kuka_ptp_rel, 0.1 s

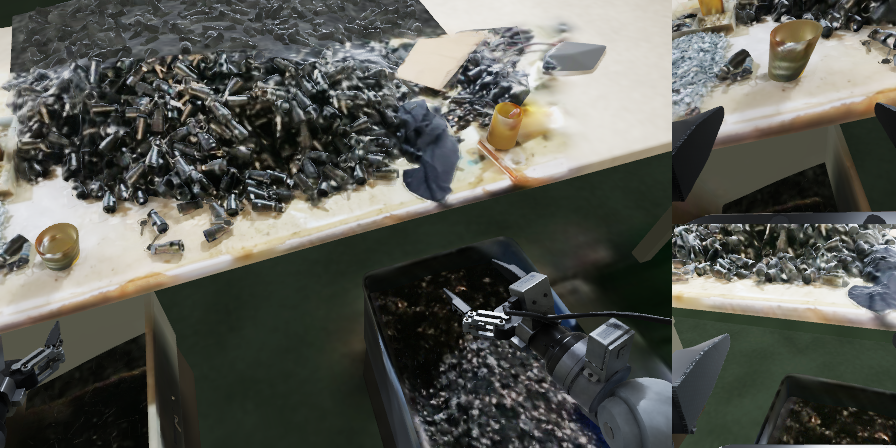R joints -98 63 73 134 39 -33 -26, 417 -348 119, 94 23 -26, 24 -97 -1, 98. L joints 66 -37 -33 -128 -58 41 -23, 542 309 112, 93 -8 -36, -13 -99 -11, 95. Camera 102 -29 768, 58 -19 -79, -31 -95 0

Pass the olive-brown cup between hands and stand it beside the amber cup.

L: PTP_REL {A1 -2.98, A2 0.50, A3 2.86, A4 0.74, A5 -1.05, A6 0.33, A7 -1.82}
L: GRIP(93.0)
